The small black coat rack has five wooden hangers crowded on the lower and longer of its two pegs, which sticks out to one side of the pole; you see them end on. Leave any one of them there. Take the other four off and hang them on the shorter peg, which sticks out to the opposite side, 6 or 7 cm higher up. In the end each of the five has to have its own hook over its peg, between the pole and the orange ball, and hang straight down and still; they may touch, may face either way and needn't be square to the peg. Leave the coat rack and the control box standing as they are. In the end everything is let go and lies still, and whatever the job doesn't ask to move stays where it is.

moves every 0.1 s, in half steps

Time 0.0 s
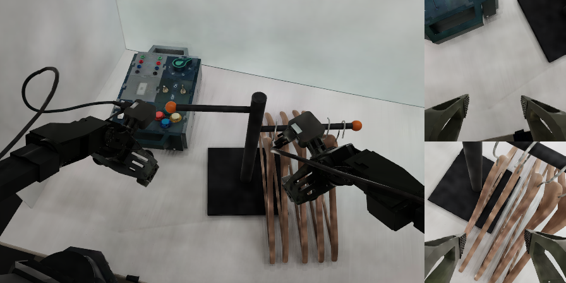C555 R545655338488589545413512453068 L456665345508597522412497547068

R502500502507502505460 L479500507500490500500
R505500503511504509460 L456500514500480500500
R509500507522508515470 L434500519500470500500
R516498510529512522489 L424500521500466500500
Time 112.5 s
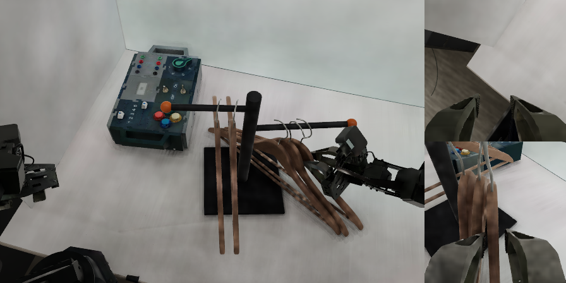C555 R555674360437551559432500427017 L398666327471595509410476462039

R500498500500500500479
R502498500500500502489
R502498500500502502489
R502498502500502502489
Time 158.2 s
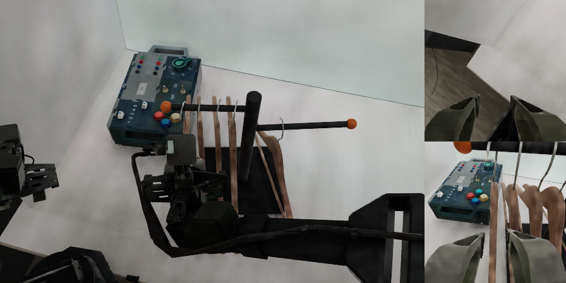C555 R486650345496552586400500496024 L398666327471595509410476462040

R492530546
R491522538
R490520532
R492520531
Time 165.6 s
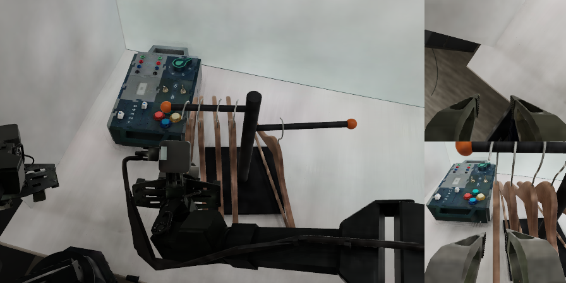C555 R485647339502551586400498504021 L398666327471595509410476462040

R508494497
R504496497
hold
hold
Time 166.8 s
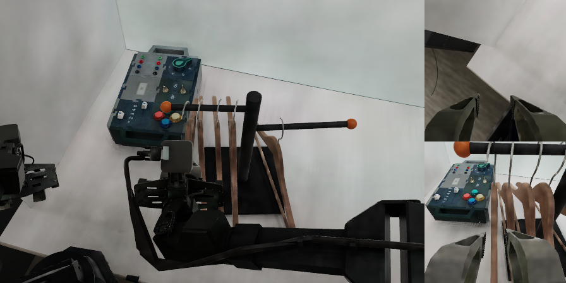C555 R485646339502551586400498504021 L398666327471595509410476462040

hold
hold
hold
hold
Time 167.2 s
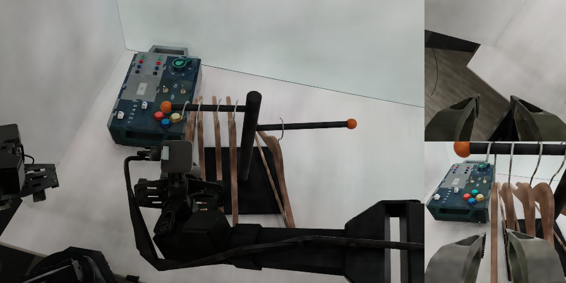C555 R485646339502551586400498504021 L398666327471595509410476462040

done
